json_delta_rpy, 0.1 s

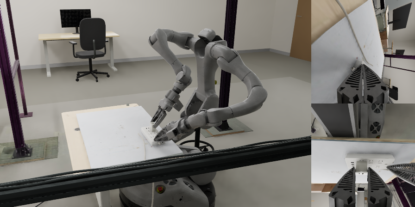R 385 84 73, 59 1 -80, 0 100 0, 49. L 421 224 40, 53 -62 -57, 36 -44 82, 0. Camera 950 1693 830, -32 -88 -34, -94 34 0

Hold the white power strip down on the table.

{"right": {"position": {"x": -0.7, "y": -0.2, "z": -0.2}, "rotation": {"roll": -0.2, "pitch": 0.3, "yaw": 0.0}, "grip": 0.65}, "left": {"position": {"x": -0.5, "y": -1.3, "z": 1.9}}}
